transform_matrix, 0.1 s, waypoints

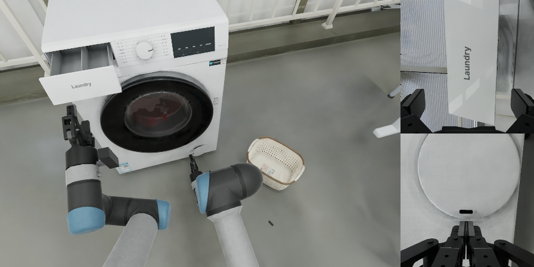R 800 -109 94, 100 -2 0, 0 -1 -100, 1. L 639 232 783, 98 -2 21, 21 0 -98, 85. Camera 155 31 1273, 55 -17 -82, -29 -96 0
right matrix: -0.019 0.003 1.000 0.800 -1.000 -0.005 -0.019 -0.109 0.005 -1.000 0.003 0.094; gripper: 0.001
left matrix: -0.022 0.206 0.978 0.639 -1.000 0.000 -0.023 0.232 -0.004 -0.979 0.206 0.783; gripper: 0.085

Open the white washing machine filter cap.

right matrix: -0.022 -0.002 1.000 0.799 -1.000 0.001 -0.022 -0.102 -0.001 -1.000 -0.002 0.092; gripper: 0.000
left matrix: -0.021 0.208 0.978 0.639 -1.000 0.000 -0.021 0.232 -0.005 -0.978 0.208 0.783
